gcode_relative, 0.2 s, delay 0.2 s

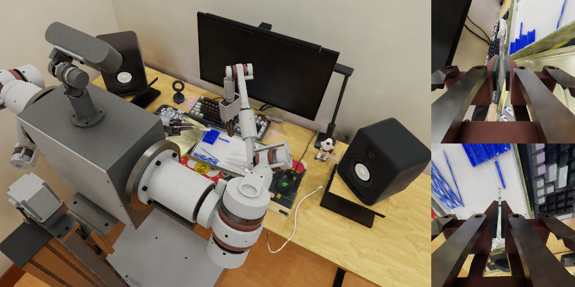R 525 -72 92, -1 -8 -100, 97 -24 1, 4. L 469 110 80, 77 -53 -35, -52 -20 -83, 8. Camera -233 -467 1081, 53 33 -78, 53 -85 0

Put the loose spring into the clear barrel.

T1 G91 G1 X-3.9 Y10.3 Z3.4 A-0.9 B0.5 C10.1 S1.3
T2 G91 G1 X0.0 Y0.0 Z0.0 A0.0 B0.0 C0.0 S0.0
